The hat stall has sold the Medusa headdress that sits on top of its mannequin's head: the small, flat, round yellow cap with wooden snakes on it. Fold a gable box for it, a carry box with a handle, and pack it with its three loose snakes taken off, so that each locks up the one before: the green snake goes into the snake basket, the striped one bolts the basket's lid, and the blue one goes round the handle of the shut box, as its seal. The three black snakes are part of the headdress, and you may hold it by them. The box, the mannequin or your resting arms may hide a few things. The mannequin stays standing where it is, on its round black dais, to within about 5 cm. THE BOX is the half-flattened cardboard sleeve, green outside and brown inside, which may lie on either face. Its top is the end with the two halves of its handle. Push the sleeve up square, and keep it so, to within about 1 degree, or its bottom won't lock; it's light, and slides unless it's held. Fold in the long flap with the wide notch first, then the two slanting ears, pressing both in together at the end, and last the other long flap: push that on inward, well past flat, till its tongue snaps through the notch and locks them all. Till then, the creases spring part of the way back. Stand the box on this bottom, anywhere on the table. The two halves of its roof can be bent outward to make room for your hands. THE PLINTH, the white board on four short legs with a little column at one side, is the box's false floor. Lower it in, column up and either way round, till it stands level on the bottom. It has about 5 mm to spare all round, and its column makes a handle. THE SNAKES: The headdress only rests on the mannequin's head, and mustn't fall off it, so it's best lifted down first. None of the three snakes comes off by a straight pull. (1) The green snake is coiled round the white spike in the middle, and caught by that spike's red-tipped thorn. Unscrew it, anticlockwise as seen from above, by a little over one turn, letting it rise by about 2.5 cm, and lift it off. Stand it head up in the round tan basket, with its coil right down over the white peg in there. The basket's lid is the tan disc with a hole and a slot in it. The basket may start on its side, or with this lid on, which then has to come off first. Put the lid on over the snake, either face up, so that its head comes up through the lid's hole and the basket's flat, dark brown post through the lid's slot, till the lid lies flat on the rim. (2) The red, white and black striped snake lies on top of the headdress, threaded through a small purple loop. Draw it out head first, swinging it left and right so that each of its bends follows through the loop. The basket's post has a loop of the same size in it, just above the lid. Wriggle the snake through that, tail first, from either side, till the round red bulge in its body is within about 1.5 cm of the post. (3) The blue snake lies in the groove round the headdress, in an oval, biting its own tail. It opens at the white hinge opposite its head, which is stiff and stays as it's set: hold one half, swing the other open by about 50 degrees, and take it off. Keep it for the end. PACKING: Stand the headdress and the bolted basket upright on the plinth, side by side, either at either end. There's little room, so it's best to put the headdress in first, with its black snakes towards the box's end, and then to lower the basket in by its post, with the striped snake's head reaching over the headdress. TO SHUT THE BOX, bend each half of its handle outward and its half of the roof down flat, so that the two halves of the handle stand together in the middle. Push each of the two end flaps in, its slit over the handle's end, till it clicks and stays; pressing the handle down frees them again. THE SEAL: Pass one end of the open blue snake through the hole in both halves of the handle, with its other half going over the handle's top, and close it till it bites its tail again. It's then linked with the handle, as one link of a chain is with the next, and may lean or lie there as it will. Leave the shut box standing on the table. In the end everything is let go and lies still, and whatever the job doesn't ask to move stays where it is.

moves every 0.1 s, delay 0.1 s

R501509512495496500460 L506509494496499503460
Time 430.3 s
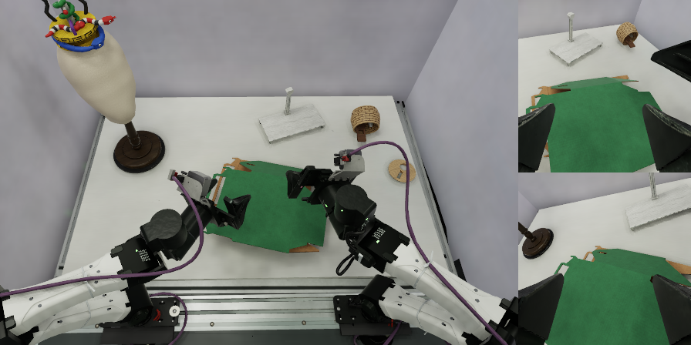C558 R532675361471513595590536523096 L486669348553501585583481448096

R501519524490492500460 L511517487491498505460
R501521527489491500460 L513519485490497506464
R496523529487487501460 L514519484488496506492
R488514527488483504460 L512516486487493506495
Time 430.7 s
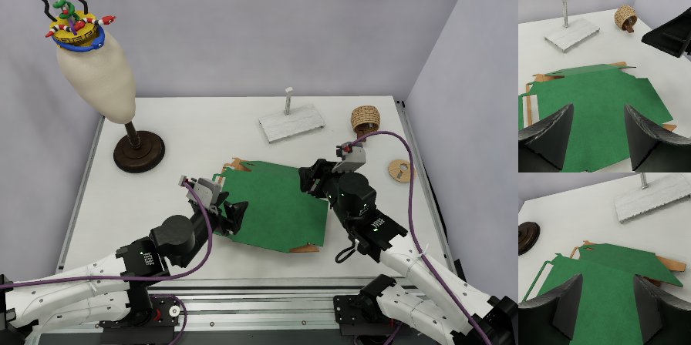C558 R536684368471525592591536519047 L489676343554510584584483448053

R488499524492484506460 L510511488488493504500
R490497529492484507481 L510511486488493504500
R488501529492483506492 L509514486488492504500
R490501528493484505500 L508513486489493504500
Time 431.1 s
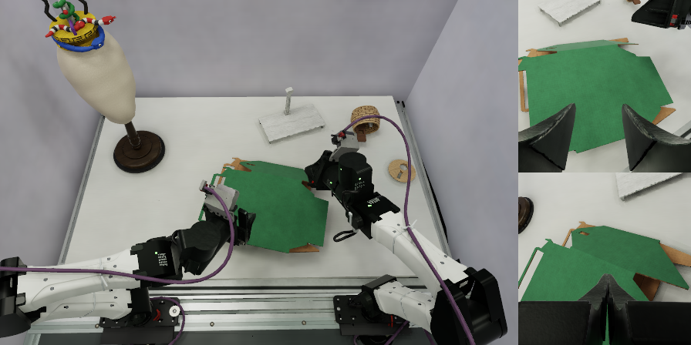C558 R536693376460539583588542522000 L494683339550525583587485453051

R492505530492484503500 L510516485488492505500
R492505530492483503500 L510517485487492506500
R493501529494485503500 L509513486489492505500
R495505531492485503500 L510516484488493505500
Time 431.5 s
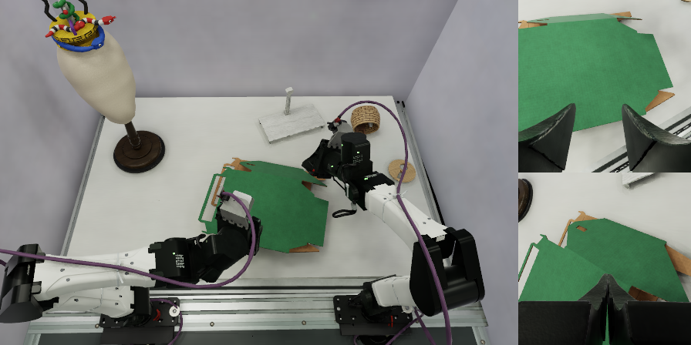C558 R535700385450548572584548525000 L499689333544539581590486458051

R496510530491484502500 L508518483488492506500
R496506528492485502500 L508514486489493505500
R498510529491485502500 L510515484489493506500
R498513527489484502500 L509517483488493506500
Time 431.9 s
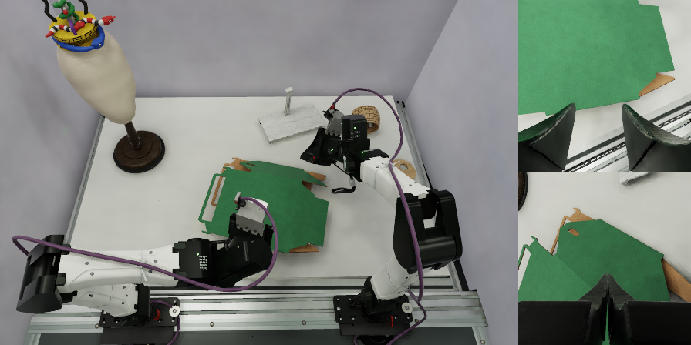C558 R535706395442556560580554527000 L503696328537552577592489463051

R498509526491485502500 L510514483489494505500
R499514526489485502500 L511518482487494506500
R500518523487484502500 L511522480486494507500
R499513521489485503500 L510519482487495506500
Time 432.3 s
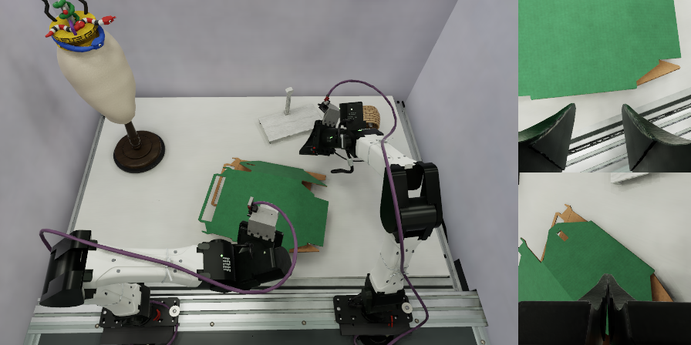C558 R536713405436561546576558529000 L506703324529562573595492469051

R500521515488485503500 L509525483486496507500
R501526506486485503500 L506528486486496507500
R500524504487486503500 L506526488487496506500
R499523499489488503500 L505524493489496505500
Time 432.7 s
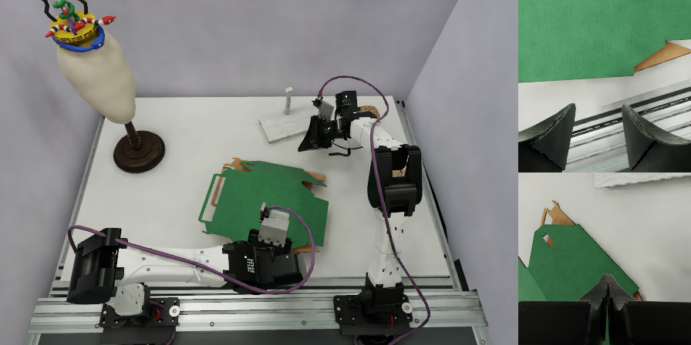C558 R536722413431565530572562530000 L509711319521572566596496473051

R500519491490490503500 L502519497491497503500
R499512489492491503500 L501514501493497502500
R499506494495493503500 L502511503495497501500
R499503496497494504500 L502510503496497501500
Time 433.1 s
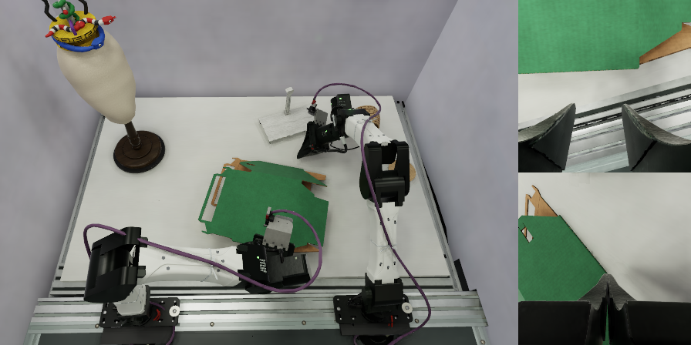C558 R536731411429568517570566529000 L509719318516578560597499474051

R499501497498495504500 L503509502496497501500
R498500498498495504500 L503507503497497500500
R499500500498496504500 L504506504497497499500
R499500500498496504500 L504505504497498499500
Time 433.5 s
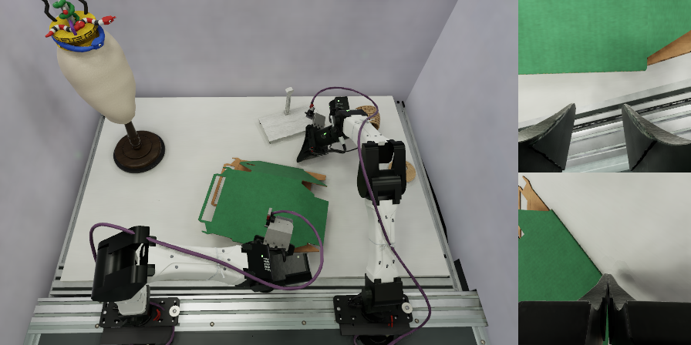C558 R536735410428569513569567529000 L509722317514581557597501475051

R499501499498496504500 L504505504497498499500
R499498499499497504500 L503504504498498499500
R499494499500498504500 L503502503
R499492500500498503500 L502501503
